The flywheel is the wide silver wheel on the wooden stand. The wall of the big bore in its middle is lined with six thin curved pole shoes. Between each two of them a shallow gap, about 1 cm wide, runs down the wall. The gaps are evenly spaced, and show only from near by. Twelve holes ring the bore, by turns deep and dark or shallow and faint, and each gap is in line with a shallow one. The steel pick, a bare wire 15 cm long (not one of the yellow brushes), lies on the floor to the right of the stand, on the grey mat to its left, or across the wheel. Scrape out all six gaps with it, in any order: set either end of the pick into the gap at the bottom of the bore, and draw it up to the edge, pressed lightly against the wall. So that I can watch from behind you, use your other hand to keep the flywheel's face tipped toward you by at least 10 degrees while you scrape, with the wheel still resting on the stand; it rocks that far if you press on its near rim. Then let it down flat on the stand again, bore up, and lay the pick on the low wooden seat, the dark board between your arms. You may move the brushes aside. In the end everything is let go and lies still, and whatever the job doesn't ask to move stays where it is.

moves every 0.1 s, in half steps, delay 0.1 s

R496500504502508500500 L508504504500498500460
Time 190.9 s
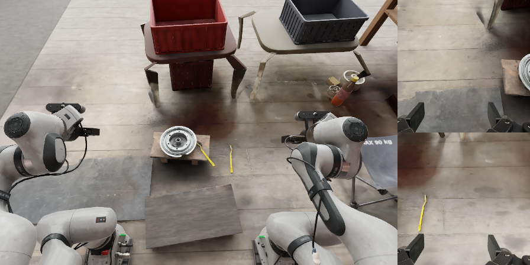C556 R605697372498590544600502500089e595644222 L385690376501586551600500500089e404644224

R492500506502516500500 L514508507500498500460
R479504511506532500500 L533520516498494502460
R473506517510548502500 L547528522498492502460
R465510522512560499500 L563536529500490502460
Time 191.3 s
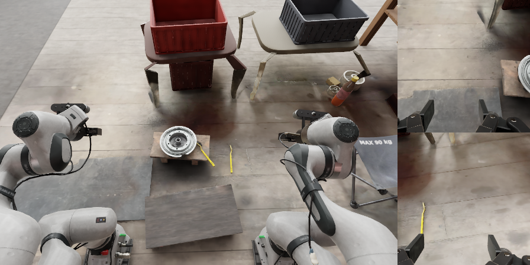C556 R600697375510587548596504471089e586644224 L393694379497587549600501504052e405642227

R463510522512566497500 L565538529500490500460
R461512526510570497500 L569542527500492502460
R461514528510570497500 L569540527500494502463
R463516528508570494500 L569540523502496500472
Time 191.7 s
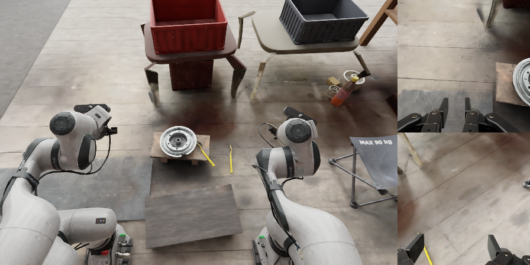C556 R593700379533583545573507432089e571642230 L405701384494587549600502509018e406637232

R463520526506570492500 L569542521502498500482
R465524526504570494500 L571542520502500500492
R465526528502570494500 L571544520
R465532528500570494500 L569542515504502500500
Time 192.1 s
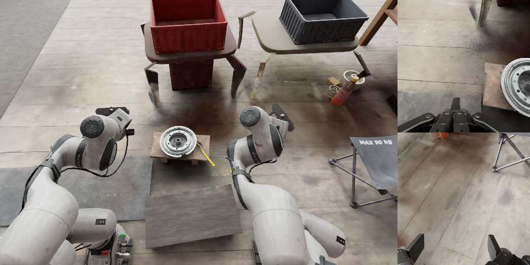C556 R585706384557579521523509403089e550638251 L421711388493586550600502509000e408631240

R464536530500570494500 L569542513504504500500
R466544530500570496500 L572544510506506500500
R468546532498570498500 L570546509506508500500
R470554533498570500500 L572546508506510498500
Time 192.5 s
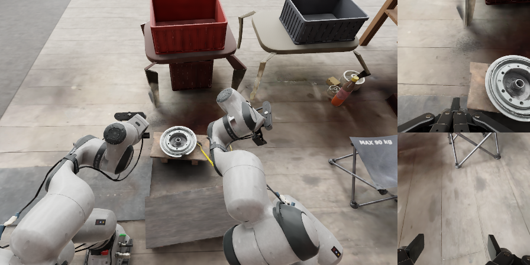C556 R580714389563578493477510403089e540638275 L435719390495584553600503505000e410627248

R472560535496570502500 L568544507506512498500
R476572533496570504500 L568544505508514498500
R478578535498570504500 L568546501510514498500
R484588537502568506500 L568548497510516498500
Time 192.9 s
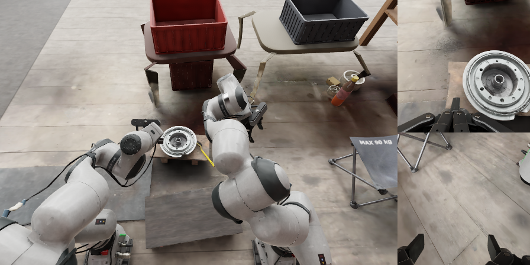C556 R576732396545579458426508434089e536647308 L452730390503581559600502493000e415623259

R486596535504568508500 L566546497510520498500
R494604534505564512500 L566546495510522497500
R500610536507560514500 L564546495510520497500
R503596530509548510500 L552538493508518496500
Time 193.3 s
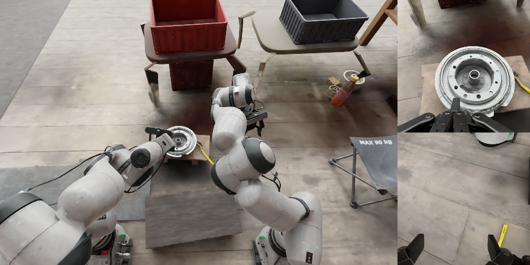C556 R576754403515584448403502475089e536658327 L465739388514577563597501477000e422622268

R503578524510536506500 L544530494506516496500
R497548512508522504500 L530520495504512496500
R500532506506512504500 L518514499502508498500
R502514504e492518504 L508504500
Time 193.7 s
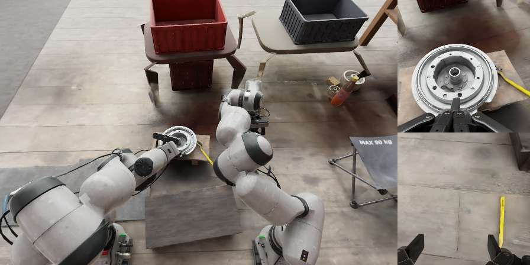C556 R577764405505587450400500490089e537663333 L471743388520575564595500470000e428623274

R498504502e490518502 L506502500
hold
hold
hold
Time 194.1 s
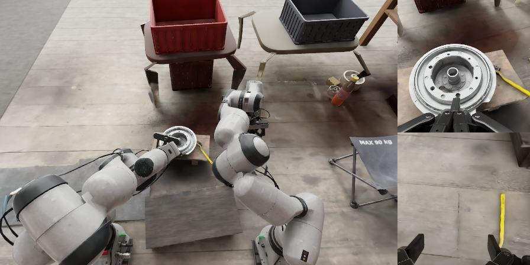C556 R576764405505587450400500490089e537665333 L471743388520575564595500470000e428623275

hold
hold
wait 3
R500510496500500500460
R502520490500500500460
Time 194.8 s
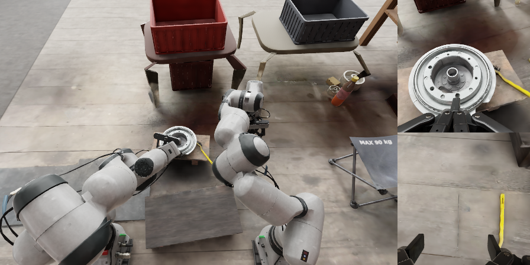C556 R576765405504587450400500491081e536666332 L471743388520575563595500470000e428623275

R507550480500498498460
R509570472500496498460e472540493
R509578474500496498460e472548495
R507572480500498498467
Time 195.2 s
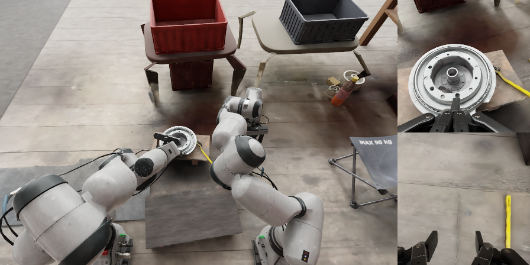C556 R578777400506586450401500489048e534669332 L471743388520575563595500470000e428623275

R502554490502500500477
R504544496502500502486
R504530500500500500495
R502522502
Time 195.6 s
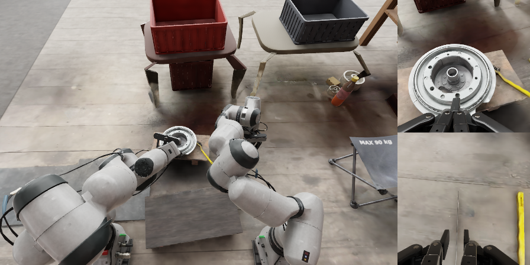C556 R578786398506586450401500489025e531675332 L471743388520575563595500470000e428623275

R500510504
R500504504
hold
hold
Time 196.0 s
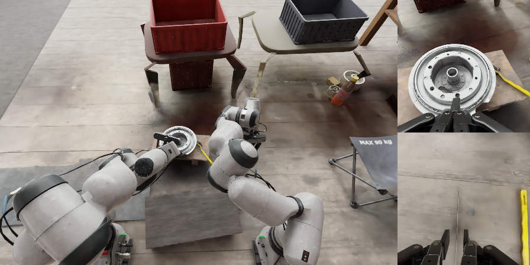C556 R578787398506586450401500489024e531676333 L471743388520575563595500470000e428623275

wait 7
R500506500
R500512500
R502516500
R502510502
R500506502
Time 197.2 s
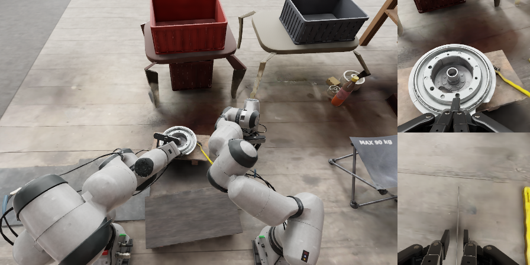C556 R579790398506586450401501489024e532677333 L471743388520575563595500470000e428623275

R498506500
R498508498
R500506500
R500502500502500500476
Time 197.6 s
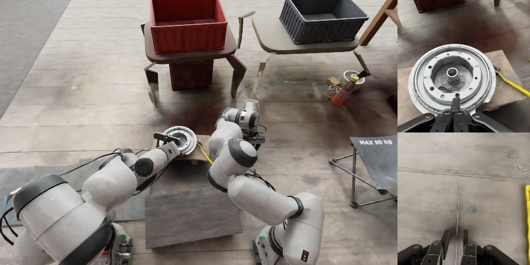C556 R578791398506586450401501489023e532678334 L471743388520575563595500470000e428623275

R500502500502500502476
R500502500500500502479
R498502498500500502489e496508498
Re494508496
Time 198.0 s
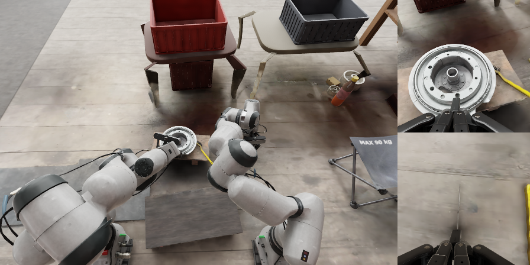C556 R578791398505587450401500489002e532678334 L471743388520575563595500470000e428623275

hold
hold
hold
hold
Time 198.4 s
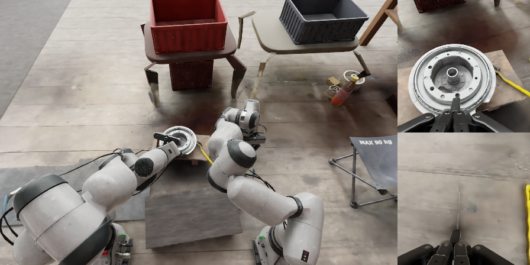C556 R578790398505587450401500489002e531676332 L471743388520575563595500470000e428623275

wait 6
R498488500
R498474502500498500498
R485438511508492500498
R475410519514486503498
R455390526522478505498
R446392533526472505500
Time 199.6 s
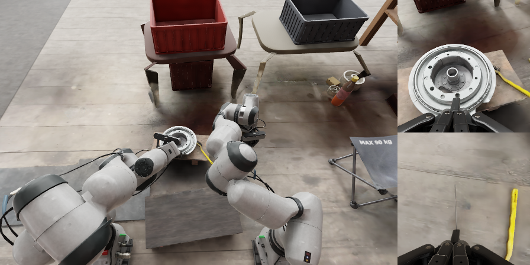C556 R571772404508593463403498475000e528669322 L471743388520575563595500470000e429623275

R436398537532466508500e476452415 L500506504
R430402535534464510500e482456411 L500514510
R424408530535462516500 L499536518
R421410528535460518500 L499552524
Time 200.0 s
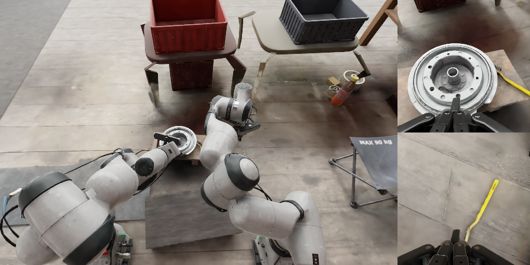C556 R556755412507599486413500452000e526659307 L471746389520575563595500470000e432624279

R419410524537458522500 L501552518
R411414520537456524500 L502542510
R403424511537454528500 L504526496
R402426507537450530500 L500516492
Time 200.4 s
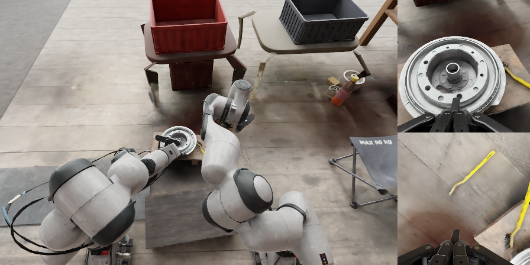C556 R533735417486598517438504422000e531646290 L471755391520575563595500469000e440628287

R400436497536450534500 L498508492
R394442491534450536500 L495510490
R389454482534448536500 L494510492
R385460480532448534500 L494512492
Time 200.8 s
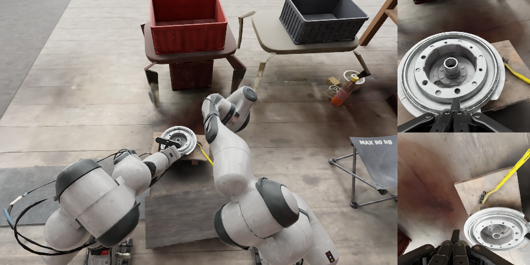C556 R511725416457586528466513407000e539637283 L471756390521574564595500469000e442629287

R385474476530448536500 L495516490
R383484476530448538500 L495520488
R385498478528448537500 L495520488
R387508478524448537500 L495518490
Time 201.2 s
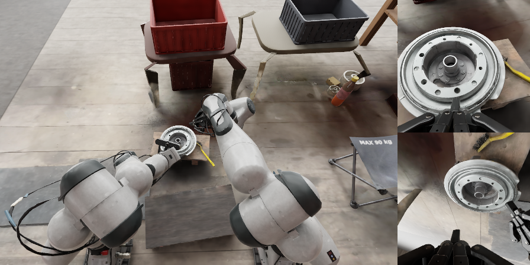C556 R483722408423561518503532405000e545632289 L471758388521574564595499469000e444630287

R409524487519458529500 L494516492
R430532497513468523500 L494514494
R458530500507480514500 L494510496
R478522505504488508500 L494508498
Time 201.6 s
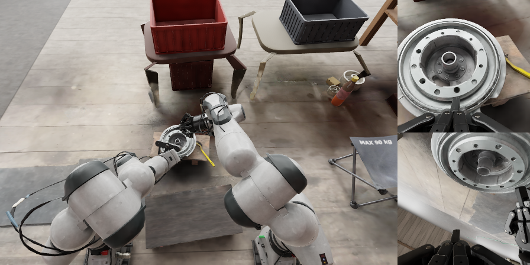C556 R470728406413549506516540410000e543635297 L471759388521574564595499469000e445631287

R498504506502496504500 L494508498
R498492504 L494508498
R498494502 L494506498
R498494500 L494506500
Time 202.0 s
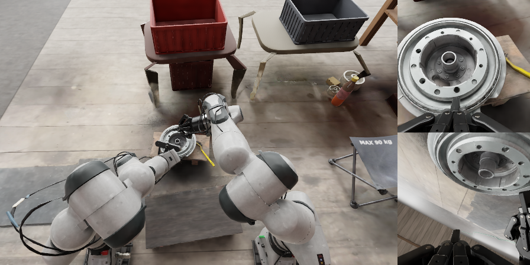C556 R470729406412547505517541410000e540638300 L471759388521574564595499469000e446631287

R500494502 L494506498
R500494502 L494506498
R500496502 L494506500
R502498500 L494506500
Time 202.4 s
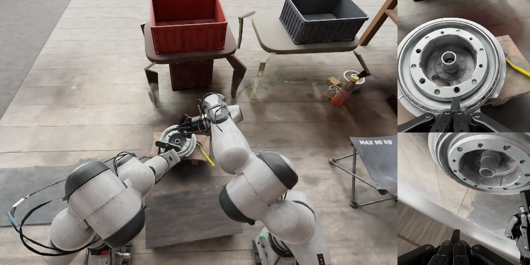C556 R470729407412547505517541410000e540638300 L471759388521574564595499469000e446631287

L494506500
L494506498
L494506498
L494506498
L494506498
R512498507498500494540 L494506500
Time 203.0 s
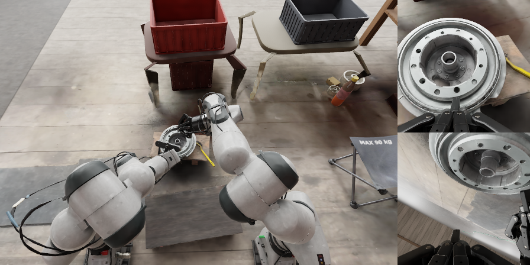C556 R470729407412548505517541410002e541637300 L471759388521574564595499469000e446631287

R523498515497502488540 L494506498
R550494535495510472540 L494506498
R572496544494514460540 L494506498
R596498547490522449540 L494506498
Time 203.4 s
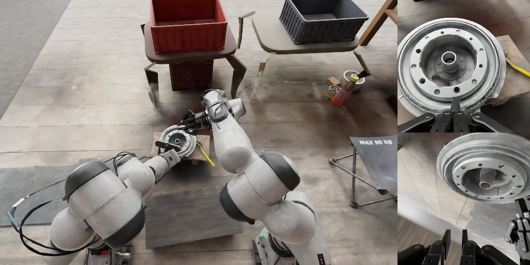C556 R483728414426566509518533407034e539638298 L471759388521574564595499469000e446631287

R612506546489530443540 L494506498
R620516536489538441540 L494506498
R615518526487542443540 L494506498
R613526514485546447533 L494506498
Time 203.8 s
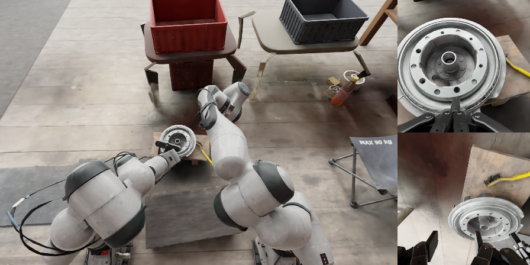C556 R506731421459589517503520402065e534643294 L471759388521574564595499469000e446631287

R614530510482550453524 L494506498
R608534499482552457515 L494506498
R604538495480554459506 L494506498
R599540489478556465500 L494506498
